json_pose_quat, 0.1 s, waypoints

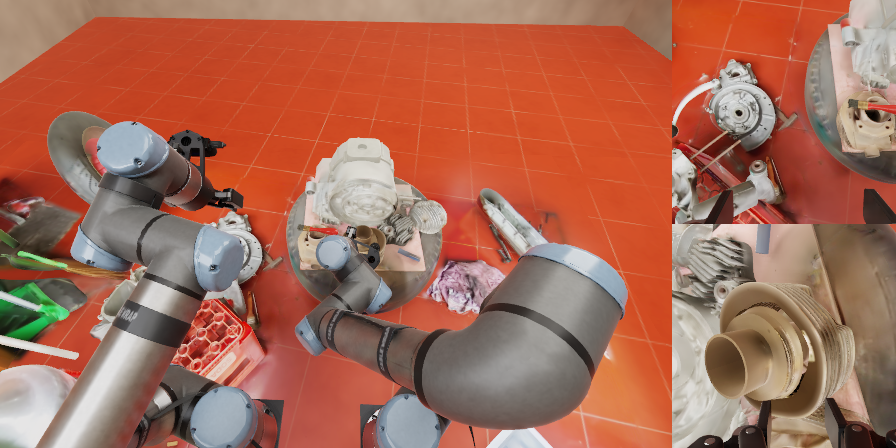R 479 -62 361, 59 -14 -79, -76 23 -61, 40. L 378 246 648, 48 2 -88, 1 -100 -1, 87. Camera -107 -43 1183, 64 3 -77, 4 -100 0
{"right": {"position": [0.479, -0.062, 0.361], "rotation": [0.206, -0.568, 0.757, -0.247], "gripper": 0.040}, "left": {"position": [0.378, 0.246, 0.648], "rotation": [0.007, -0.969, -0.005, -0.246], "gripper": 0.087}}

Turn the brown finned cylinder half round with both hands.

{"right": {"position": [0.475, -0.069, 0.359], "rotation": [0.214, -0.559, 0.755, -0.270]}}
